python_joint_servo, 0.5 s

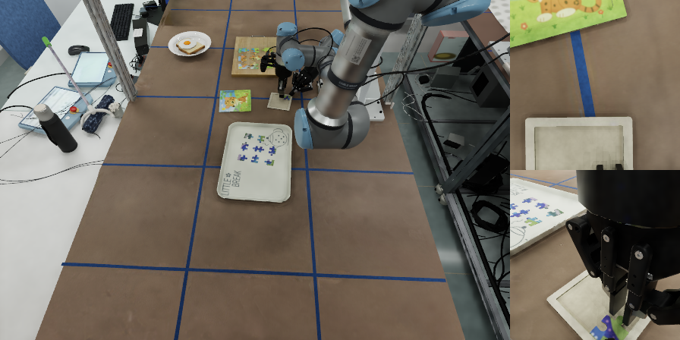R joints -5 -66 89 -36 46 46, 247 -23 18, 64 42 -64, 55 -84 0, 0. L joints -16 -137 -86 -91 -100 -69, 294 -13 21, 0 0 -100, -20 -98 0, 14. Camera 375 1115 984, 3 -59 -81, -100 -3 -1
right.servo_j([-0.086, -1.145, 1.551, -0.631, 0.797, 0.798])
right.gripper.move(0.000)
left.servo_j([-0.272, -2.388, -1.509, -1.596, -1.751, -1.204])
left.gripper.move(0.014)

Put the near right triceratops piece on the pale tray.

right.servo_j([-0.086, -1.148, 1.551, -0.634, 0.800, 0.798])
left.servo_j([-0.273, -2.390, -1.493, -1.609, -1.751, -1.205])
left.gripper.move(0.015)
